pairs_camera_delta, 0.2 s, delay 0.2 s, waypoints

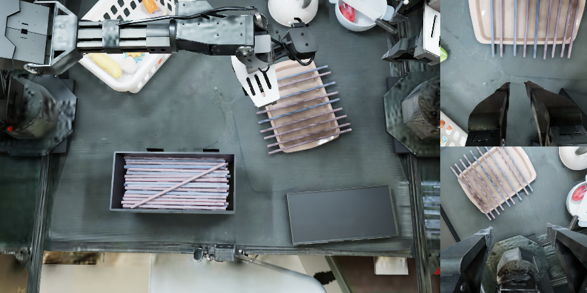R 289 -182 602, -31 10 95, 28 -94 19, 62. L 68 -125 726, 18 15 97, 34 92 -20, 17. Camera 838, -3 -21 -98

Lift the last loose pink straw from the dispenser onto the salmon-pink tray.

R: position x=-1 y=+0 z=+0 rotation rx=+0.0 ry=+0.1 rz=+0.1 | L: position x=-37 y=+36 z=-22 rotation rx=-0.1 ry=-0.9 rz=+3.3 grip=+1
